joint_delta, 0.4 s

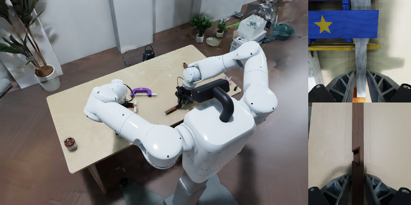R joints 6 -49 -43 -90 42 17 39, 403 -156 24, -2 25 -97, 99 13 1, 16. L joints -6 -60 47 -71 60 -41 -5, 511 199 20, 14 -6 -99, 43 90 0, 14. Camera -277 364 1099, 56 -27 -78, -43 -90 0

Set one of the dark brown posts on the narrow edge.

R526520518465561595487484 L500500500500500500500486
